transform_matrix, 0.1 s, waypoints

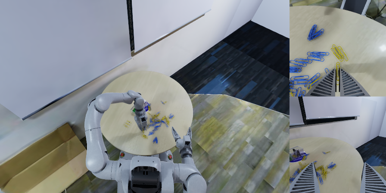R 363 -256 165, 94 1 -34, 0 -100 -1, 119. L 400 35 28, -27 -10 -96, -37 93 1, 7. Camera -142 0 1317, 56 2 -83, 4 -100 0
right matrix: 0.335 0.003 0.942 0.363 -0.010 -1.000 0.006 -0.256 0.942 -0.011 -0.335 0.165; gripper: 0.119
left matrix: -0.888 -0.373 -0.270 0.400 -0.359 0.928 -0.102 0.035 0.289 0.007 -0.957 0.028; gripper: 0.007

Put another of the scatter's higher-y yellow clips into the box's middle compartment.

left matrix: -0.885 -0.378 -0.272 0.414 -0.361 0.926 -0.111 0.026 0.294 0.000 -0.956 0.042; gripper: 0.006
